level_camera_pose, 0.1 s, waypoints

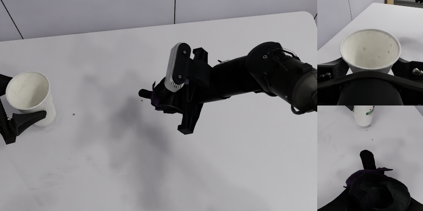R 9 654 340, -72 68 15, 20 -1 98, 32. L -259 726 371, 81 39 43, 47 0 -88, 76. Camera 838, 0 90 44, 100 0 0
R502663335428568515520499598032 L435682343581539543547500412076

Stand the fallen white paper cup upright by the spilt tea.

R500663335427567516520499598000 L443682340581539543546500411072
